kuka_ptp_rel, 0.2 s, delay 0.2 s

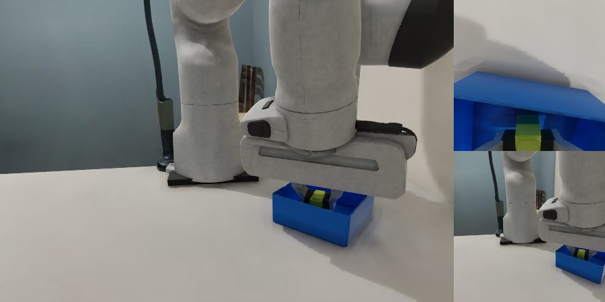R joints -77 -22 119 -165 78 142 44, 217 142 38, -26 17 -95, -54 -84 0, 15. Camera 601 -3 233, -95 5 -30, 6 100 -3

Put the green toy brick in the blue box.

PTP_REL {A1 0.23, A2 -0.30, A3 -0.18, A4 0.06, A5 0.36, A6 -0.41, A7 -0.25}
GRIP(0.1)
